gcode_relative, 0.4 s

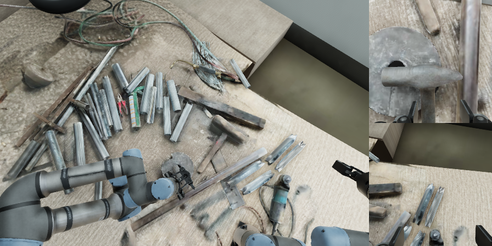R 373 -421 545, 52 1 -86, -1 -100 -1, 87. L 83 91 154, 16 -9 -98, -51 -86 0, 55. Camera 52 37 1258, 29 14 -95, 45 -90 0

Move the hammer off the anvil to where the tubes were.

T2 G91 G1 X-2.1 Y4.4 Z-7.6 A-0.1 B-0.1 C0.0 S54.8
